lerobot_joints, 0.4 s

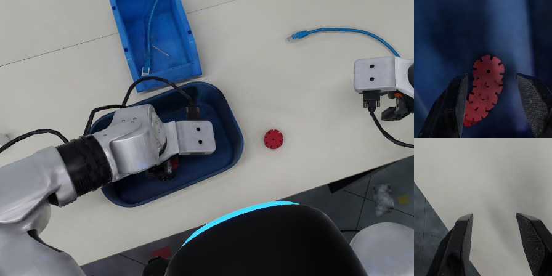R joints -75 -102 90 -1 32 20 61, 217 -332 71, 4 8 -100, 90 -43 0, 41. L joints -93 37 -91 -8 -44 57 -41, 252 36 29, -5 -13 -99, -98 18 2, 45. Camera 75 26 693, 28 -10 -96, -32 -95 0
{"right_j1.pos": -75.1, "right_j2.pos": -102.2, "right_j3.pos": 89.9, "right_j4.pos": -0.6, "right_j5.pos": 31.9, "right_j6.pos": 20.1, "right_j7.pos": 60.6, "right_grip.pos": 49, "left_j1.pos": -93.3, "left_j2.pos": 37.4, "left_j3.pos": -91.5, "left_j4.pos": -8.4, "left_j5.pos": -43.8, "left_j6.pos": 56.5, "left_j7.pos": -41.2, "left_grip.pos": 54}

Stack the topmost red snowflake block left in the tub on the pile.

{"right_j1.pos": -74.3, "right_j2.pos": -102.8, "right_j3.pos": 90.4, "right_j4.pos": 1.3, "right_j5.pos": 32.8, "right_j6.pos": 18.6, "right_j7.pos": 61.0, "right_grip.pos": 48, "left_j1.pos": -92.0, "left_j2.pos": 35.5, "left_j3.pos": -92.5, "left_j4.pos": -6.6, "left_j5.pos": -42.2, "left_j6.pos": 55.7, "left_j7.pos": -40.2, "left_grip.pos": 54}
